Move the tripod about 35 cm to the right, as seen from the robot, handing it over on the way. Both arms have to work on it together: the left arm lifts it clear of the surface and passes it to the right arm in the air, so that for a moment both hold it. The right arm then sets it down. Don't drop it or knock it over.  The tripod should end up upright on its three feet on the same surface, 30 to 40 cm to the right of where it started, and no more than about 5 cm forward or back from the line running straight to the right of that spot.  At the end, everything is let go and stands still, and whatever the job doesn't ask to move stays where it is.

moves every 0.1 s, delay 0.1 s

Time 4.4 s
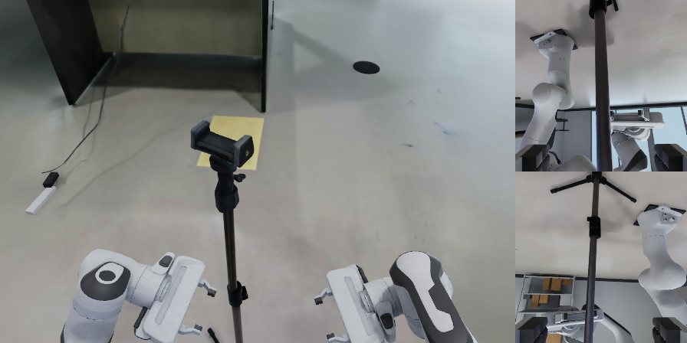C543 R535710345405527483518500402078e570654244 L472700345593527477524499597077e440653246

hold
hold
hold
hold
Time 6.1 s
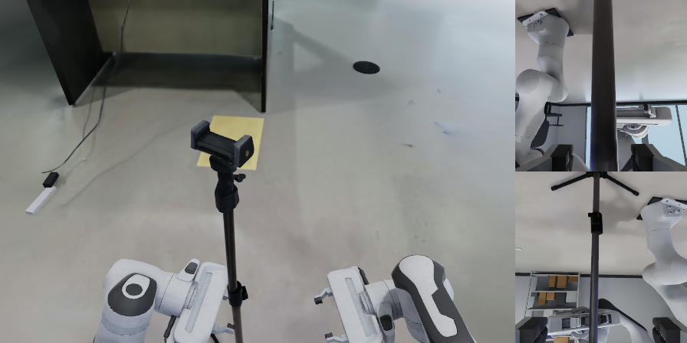C543 R535710345405526484516500401078e570654242 L488699341594526478523500597043e442655238

L505500499500500499493
L503500499500500499493
L501500500500500500486
L500499500501500500486
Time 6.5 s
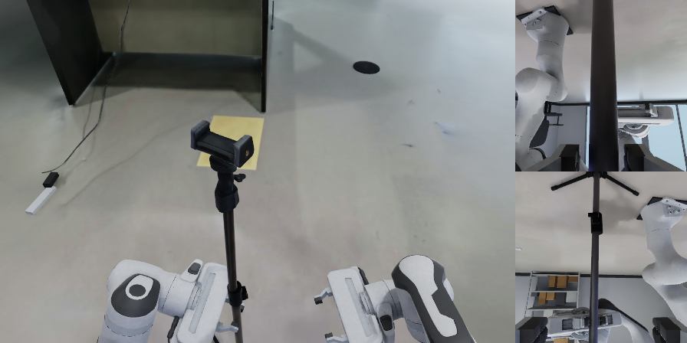C543 R535710345405526484516500401078e570654242 L490699340594526478523501597028e442655237

L500499500501500500486
L500500500500500500488
L500500500500500500493
R496500500 L503488500500500500493
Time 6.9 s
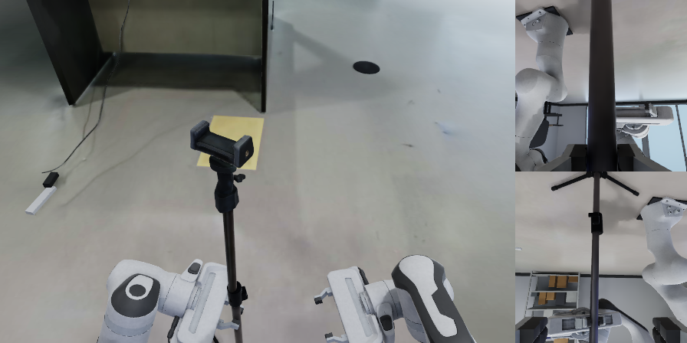C543 R535710345405526484516500401078e570654242 L490699340594526478523500597020e442655237

R492499499 L505476499500500500493
R486498498 L515467499
R484498497 L523468498
R485498496 L527476499
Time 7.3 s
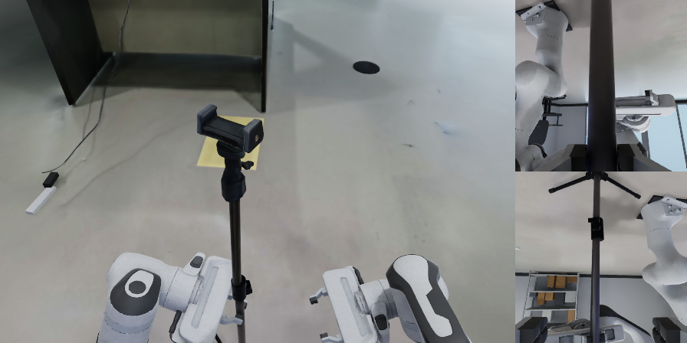C543 R530710344405527484517500401078e570655242 L495689340594527477523500597020e442656234

R486498497 L530483501
R485498497 L532488502
R483498497 L535492502
R488499497 L525493503
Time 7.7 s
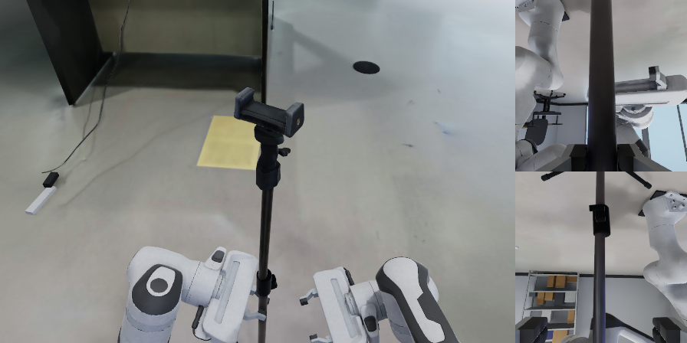C543 R524709343405527484517500401078e570655240 L508685339594527478523500597020e443656234

R491499498499501501472 L519494504
R492499498499501501472 L516495504
R491500498500500500486 L519496503
R493500498500501500508 L516496503
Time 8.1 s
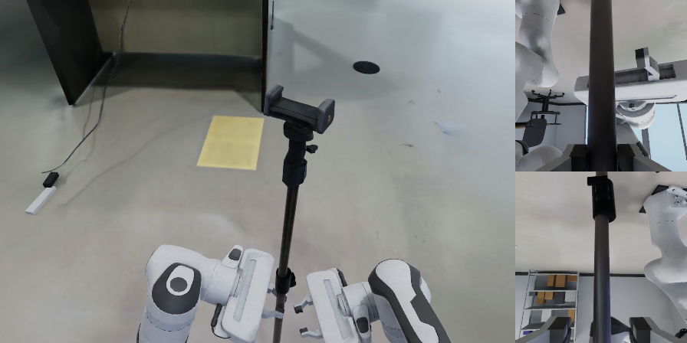C543 R520709342405526483517500401047e569655239 L516685340594527478523500597020e443655235

R495499498 L511495503
R496499498 L509496503
R495499498 L509496503
R496499499 L509496503
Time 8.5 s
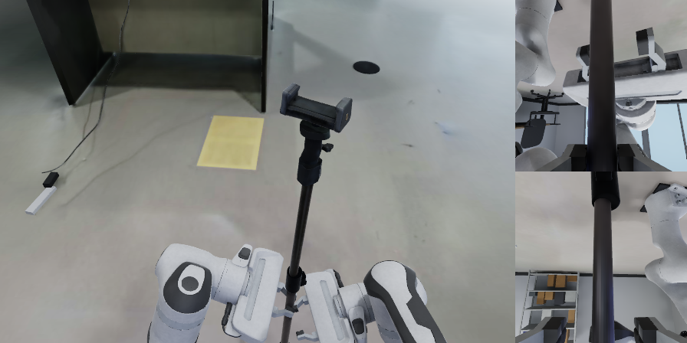C543 R519709342405526484517500401050e569656238 L519685341594527478523500597020e444655237

R496500499 L508495502
R496500499 L508495502
R498499499 L506496502
R499499499 L503496502
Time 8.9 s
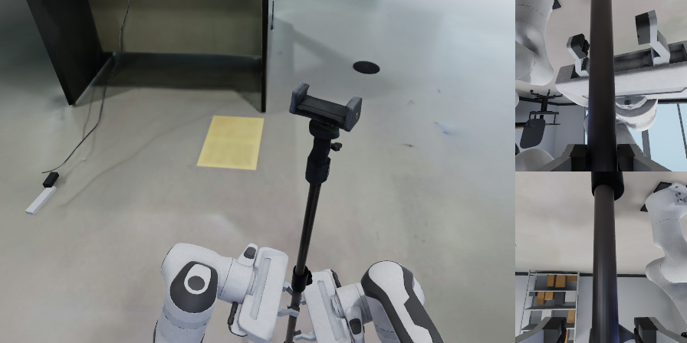C543 R517709342405526484517500401050e569656238 L522685341594527478523500597020e444655238

L501496502
L500495501
L500496501
L500496501
L500496501
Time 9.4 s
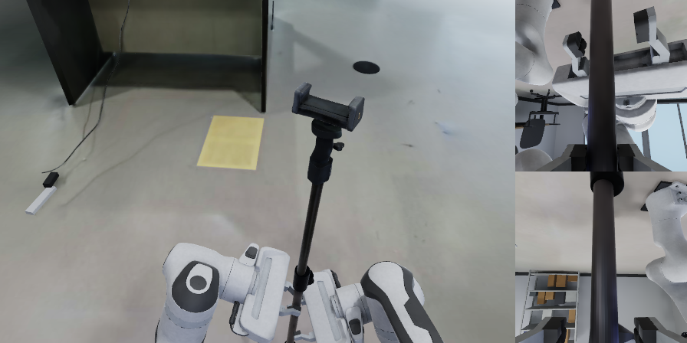C543 R517709342405526484516500401050e569656237 L522685341594527478523500597020e444655238

L500496501
L500496501
L500497501
L501498500
hold
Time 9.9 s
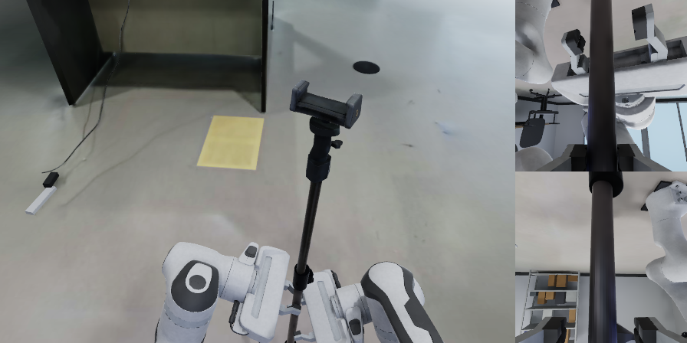C543 R517709342405526484516500401050e569656237 L523684342594526478523500597020e444655238

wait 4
R500500500500500500493
R500500500500500500493
R500500500500500500486
R500500500500500500486
R500500500500500500493
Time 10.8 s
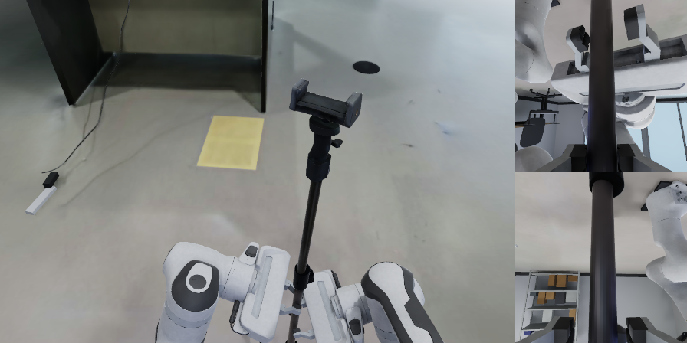C543 R517709342405526484516500401020e569656237 L522684342594526478523500597020e444655238

R500500500500500500488
R500500500500499500486
R500500501500500500488
R500500501500500500493
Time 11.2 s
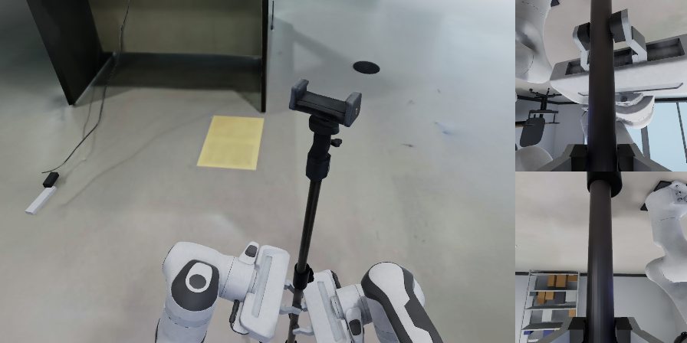C543 R517709342405526484516500401020e569656237 L522684342594526478523500597020e444655238

R500500501500500500493
R500500501500500500493
hold
hold
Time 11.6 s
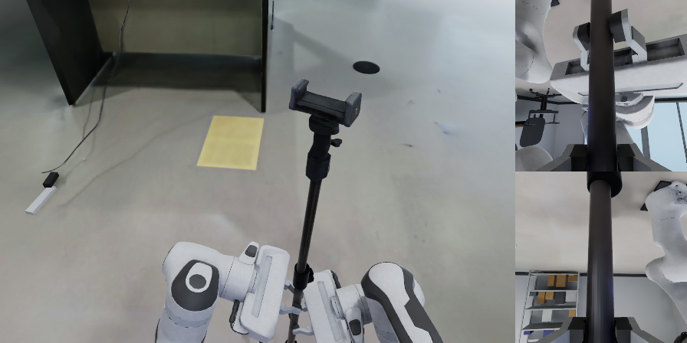C543 R517709342405526484516500401020e569656237 L522684342594526478523500597020e444655238

hold
L500500499500500500540
L499500499500500500540
R502499500 L495501502500500500540
R504496499 L491502505500499500526
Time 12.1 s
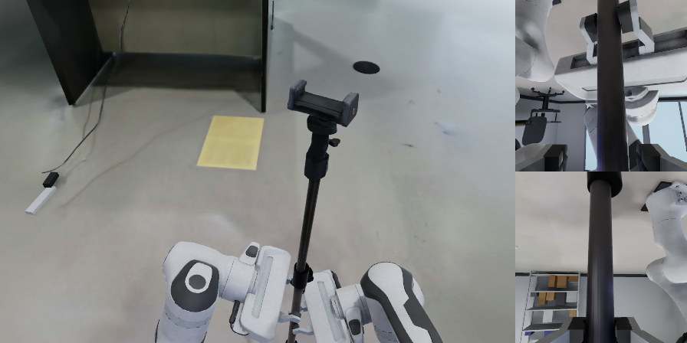C543 R517710342405526485516499401020e569656238 L522683341594525477524500597067e444655238

R508497499 L478499508501499501511
R510498498 L468496510501499501505
R510498498 L462493511
R506498499 L477497507
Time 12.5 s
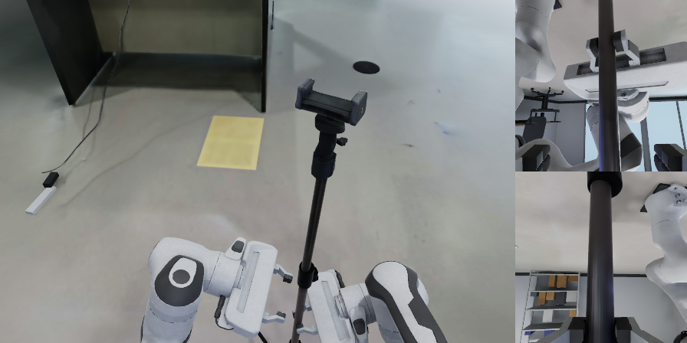C543 R521709342405526485516500401020e570656238 L511680344594525478523500597077e443655238

R513498499 L480498507
R521499499 L474497509
R529498500 L462494512
R517498499 L475498508
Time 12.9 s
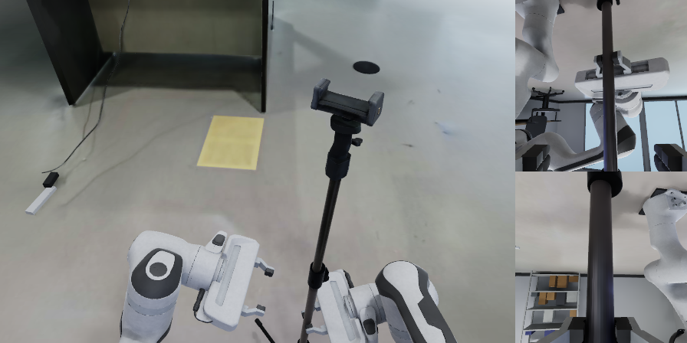C543 R528709342405526485515500401020e570656238 L500677346594525478523500597077e442655239

R519498499 L494502505
R527499499 L503505503
R535499500 L500504504
R534499500 L499504504
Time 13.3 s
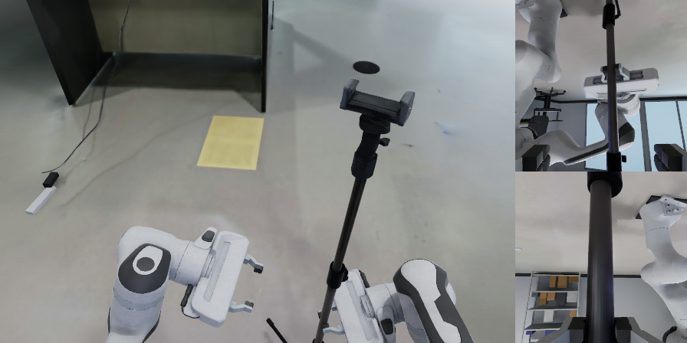C543 R539709342404526485515500401020e571655240 L499677346594525477524500597077e442654240

R531500500 L499504503
R531499500 L499504503
R533499499 L499502502
R532501499 L499502502
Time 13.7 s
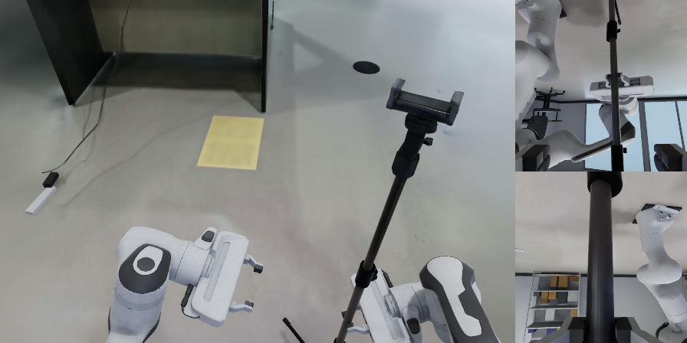C543 R552710343405526485515500401020e572654245 L499677347594526477523500597077e442654240

R531501499 L499502502
R531505499 L499502502
R529508499 L499502502
R528510500 L499502502
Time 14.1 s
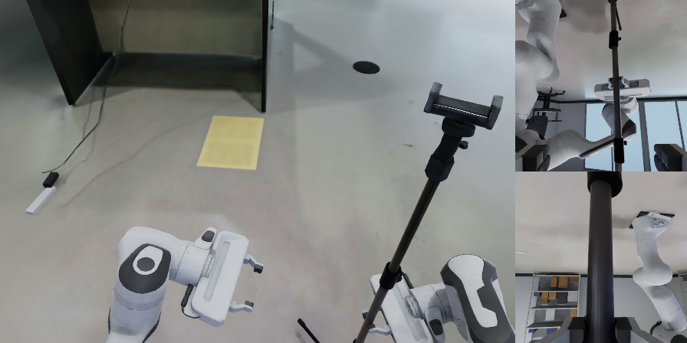C543 R565713343405526485515500401020e574653250 L499677347594526478523500597077e442654240

R516504499 L499502501
R507507498
R503511498
R505515499
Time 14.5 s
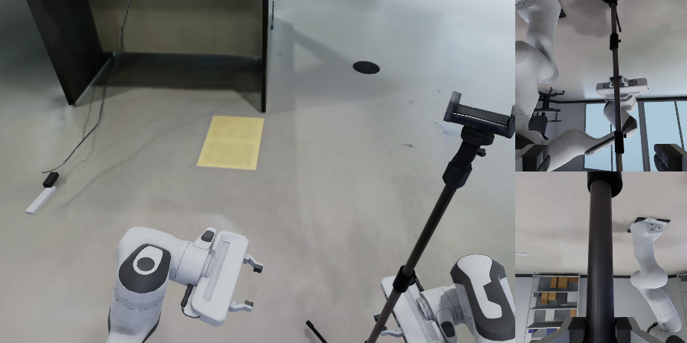C543 R570717343405526484516499401020e576653256 L499677347594526478523500597077e442654240

R505512499
R503505498
R501503498
R500504498
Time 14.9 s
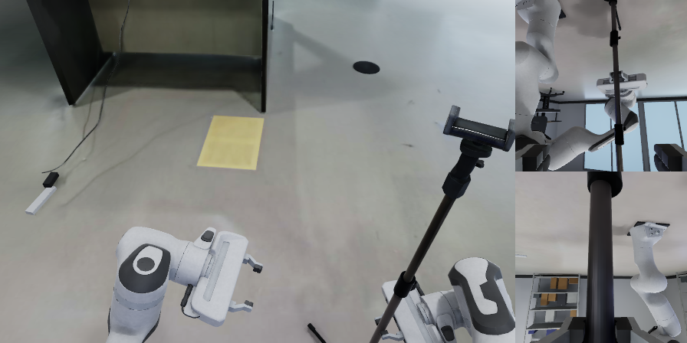C543 R571721343405526485516500401020e576653259 L499677347594526478523500597077e442654240

R499507498
R500507499
R500506499
R500503499
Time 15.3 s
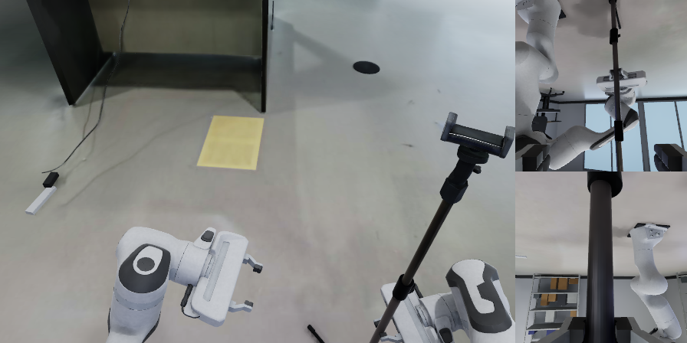C543 R571724343405526484516499401020e576653260 L499678347594526478523500597077e442654240

R500501498
R499500498
R499500498
hold
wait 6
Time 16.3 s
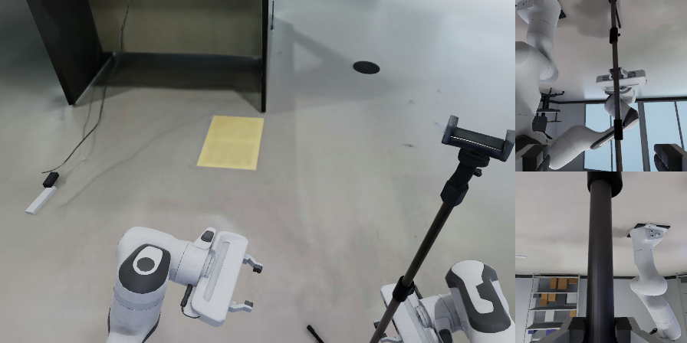C543 R571724343405526484516500401020e576653260 L499678347594526478523500597077e442654240

R500500500500500500540
R501500500500500500540
R505499501500500500540
R508499502500500500528
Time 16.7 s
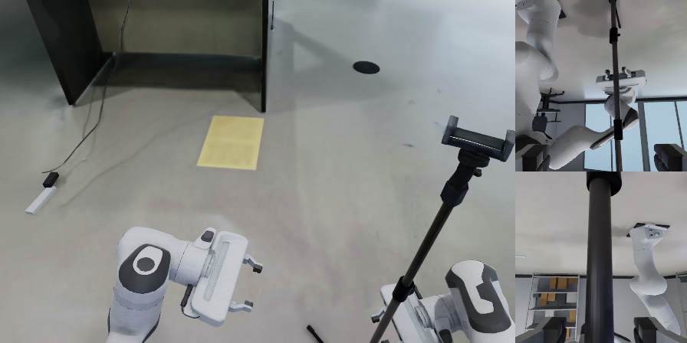C543 R571724343405525484516500401065e577653260 L499678347594526478523500597077e442654240

R521496504500500499513
R528495506500500499506
R529493506
R516497503
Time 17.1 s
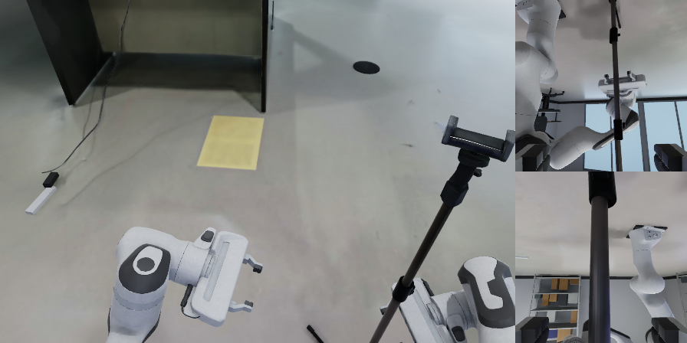C543 R580721344405526485515499401077e578653263 L499678347594526478523500597077e442654240

R511500503
R513499502
R516498503
R513498503
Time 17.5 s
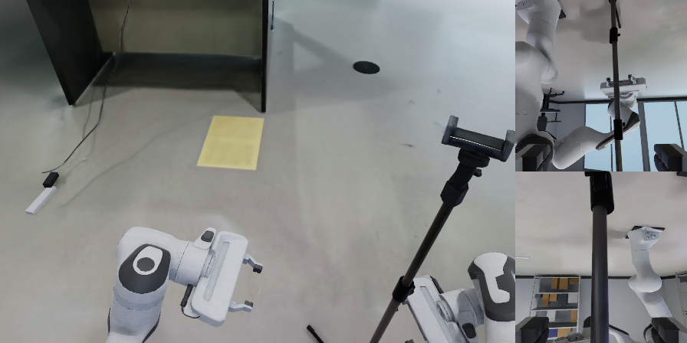C543 R585720345405526485516499401077e579653267 L499678347594526478523500597077e442654240

R509500503
R508500502
R509500502
R509500502
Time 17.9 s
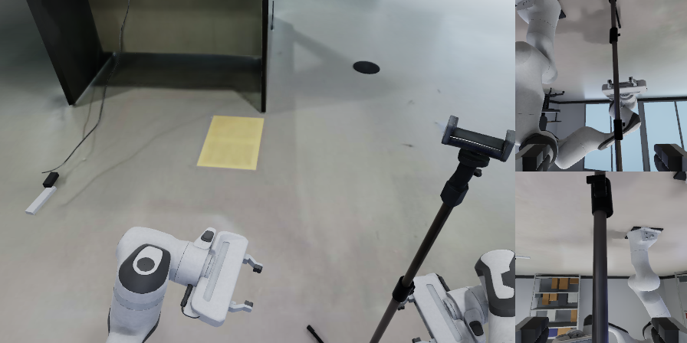C543 R588719345405526485516499401077e580654269 L499678347594526478523500597077e442654240

R508500502
R505501501
R503502501
R502502501
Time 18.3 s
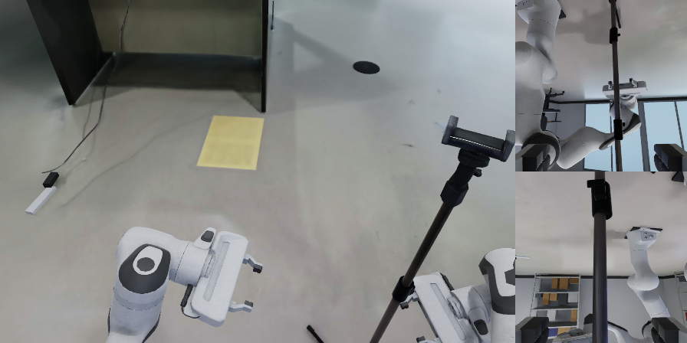C543 R590718346405526484516499401077e580654270 L499678347594526478523500597077e442654240

R502502501
R502502501
R502502501
hold
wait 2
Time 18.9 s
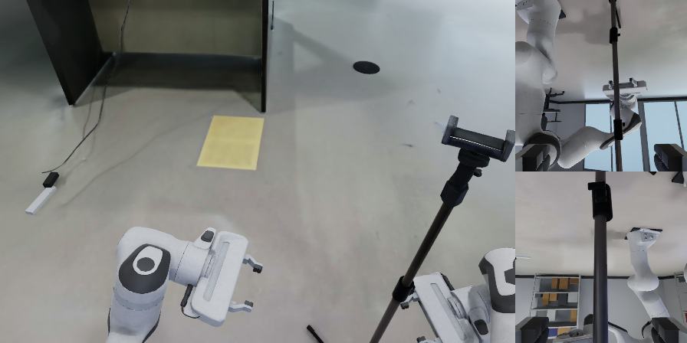C543 R590719346405526484516499401077e580654271 L499678347594526478523500597077e442654240

hold
hold
hold
hold
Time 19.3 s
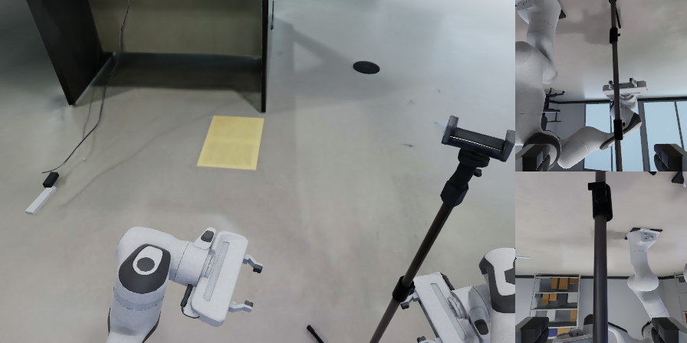C543 R590719346405526484516499401077e580654271 L499678347594526478523500597077e442654240

hold
hold
hold
hold
